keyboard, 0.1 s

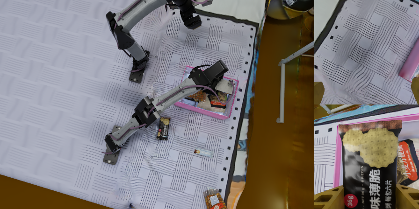R 301 951 284, 59 80 7, -25 27 -93, 51. L 156 776 554, 50 86 13, 26 0 -96, 94. Camera 1097, 0 98 20, 100 0 0

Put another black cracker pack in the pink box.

R> a2 f19 s2 k1 j2 x2
